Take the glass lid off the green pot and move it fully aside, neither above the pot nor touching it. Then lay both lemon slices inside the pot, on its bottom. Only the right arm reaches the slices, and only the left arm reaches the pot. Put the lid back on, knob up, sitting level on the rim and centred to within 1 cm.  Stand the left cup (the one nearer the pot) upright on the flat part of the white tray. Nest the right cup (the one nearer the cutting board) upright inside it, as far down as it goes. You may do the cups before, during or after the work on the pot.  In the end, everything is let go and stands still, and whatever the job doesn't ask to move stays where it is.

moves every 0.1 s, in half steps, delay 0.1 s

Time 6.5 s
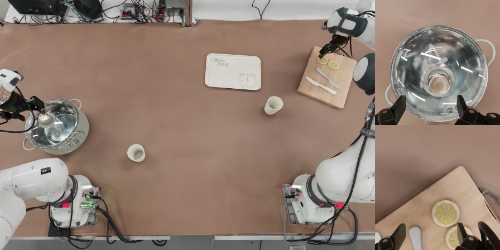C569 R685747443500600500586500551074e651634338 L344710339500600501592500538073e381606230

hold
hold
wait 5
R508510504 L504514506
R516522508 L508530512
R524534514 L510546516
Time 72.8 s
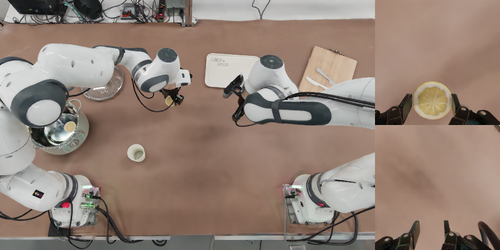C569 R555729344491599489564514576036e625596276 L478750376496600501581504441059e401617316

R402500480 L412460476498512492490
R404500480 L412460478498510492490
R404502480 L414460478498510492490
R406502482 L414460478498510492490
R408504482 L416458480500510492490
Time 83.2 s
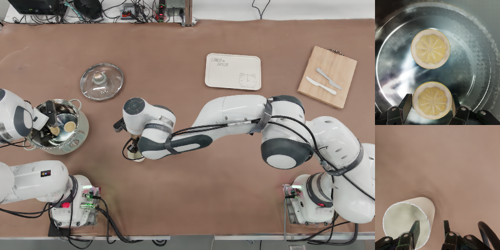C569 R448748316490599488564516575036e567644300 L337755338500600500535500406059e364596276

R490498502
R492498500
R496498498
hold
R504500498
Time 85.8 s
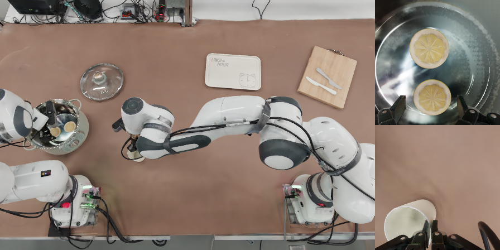C569 R447748316489599488564516575004e567645300 L337755337500600499534499406074e364596275

R538434530 L500414504
R558438546 L502398510
R578450554496502498497 L504390512
R590466556496506498497 L512394522504500504500
R596476552494506498497 L516402530504500506500
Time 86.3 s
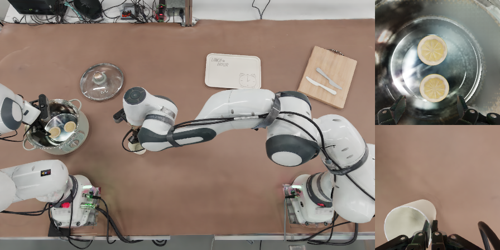C569 R451739324489599490567514573004e571639302 L337742338503600499534498406074e368596260

R594482546494508502497 L524420544502496506500
R590484542492508504497 L534434558502494506500
R588484540492508504497 L544454572500484504500
R588484540492508504497 L554468582498474502500
R584482542494510506497 L556484586498464500500
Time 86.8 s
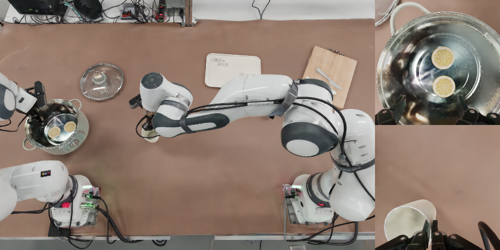C569 R467737338490599491573513567004e580630306 L342727348500600502538501408074e371598251

R584482542494510506497 L554498590496460500500
R584482542494510506497 L552510592494458500500
R584482542494508506497 L550516594494456500500
R582482544494508506497 L550520598494454500500
R582482544494510506497 L552520600496454500500
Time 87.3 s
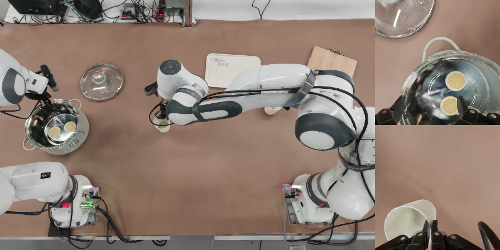C569 R479736349490599492579513560004e587624307 L351724360500600502558501418074e371596259

R580484544494510506497 L552520602496454500500
R578484542496510506497 L554520602498454500500
R578484542496510506497 L554520602498454498500
R576484542496510508497 L556520602498456498500
R576484542496510508497 L556522602498456498500
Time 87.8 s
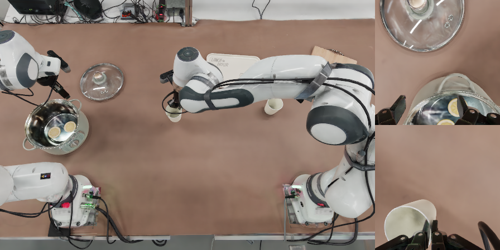C569 R493734361489599493584513553004e593619309 L359724375500600501578501437074e371596273

R578484542496508508497 L558524600496454498500
R578486542496508506497 L558528598496454498500
R576488542496510508497 L558530598496454498500
R574490542496510508497 L558536596496454498500
R572490544496510508497 L558540596496454500500
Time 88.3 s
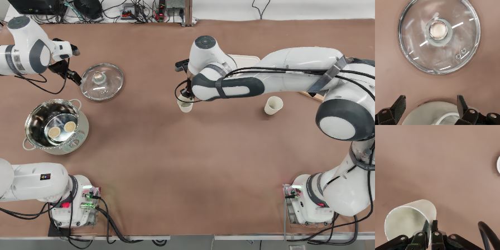C569 R507733373489599494588513545004e599616310 L367725390500600502592501460074e371598287

R572492544498510508497 L558546592496454500500
R570494544498510508497 L556550590496456500500
R570496544498510508497 L552556586496462500500
R570496542498510508497 L548558582496466502500
R570496544498510508497 L540560574496476502500
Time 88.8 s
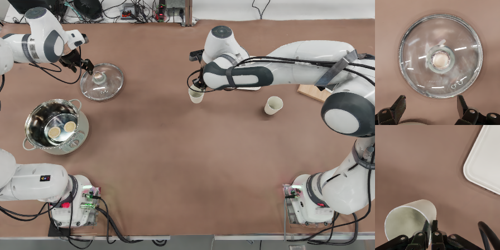C569 R521734386488599495593513535004e604615312 L377730406501600502599499486074e372603302

R570498544498508508497 L536558566496482502500
R568498544498508508497 L526556550496490504500
R568498544498510508497 L520552538498492504500
R566500546498510510497 L514540526498494504500
R566500546498510510497 L510532518498496504500
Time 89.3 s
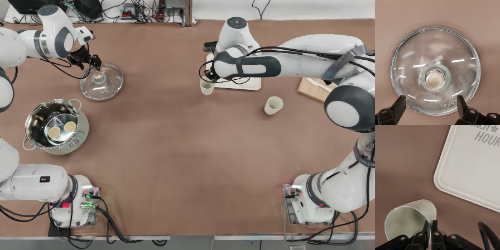C569 R534734396488599496595512528004e608615314 L381735413502600500600498492074e372607311

R564502548498510510497 L508524516
R562504548498510508497 L508522512
R560506550498510508497 L508522512
R558508552498510510497 L508524510
R556510556498508510497 L506522510
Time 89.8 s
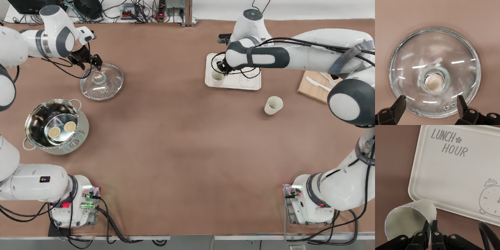C569 R548734406488599498598512518004e612615317 L381736413502600500600498493074e372608312

R554512562498508510497 L502518508
R552514566498510510497 L500510508
R550516568498510510497 L496502506
R546520566498508510497 L496496504
R544524562498504510497 L496494500
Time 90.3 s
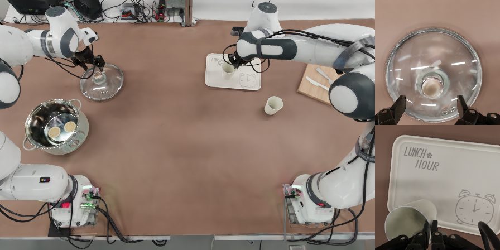C569 R562736417488599499599512510003e615616320 L382739415500600499600500494074e373610315

R524520544498500508497 L496496498
R518524538496498508497 L496496496
R512524532496496508497 L496496496
R506522526496496510497 L496498496
R508526524496496510497 L496498494
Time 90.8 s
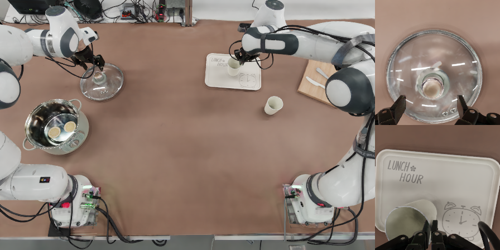C569 R570739425488599500599512506003e616620325 L382739415500600499600500494074e373610315

R506526522498496510497 L498498494
R504526520498496510497 L498498494
R498520516498496510497 L500498494
R494520514498496510497 L500498494
R490520514500496510497 L500498494
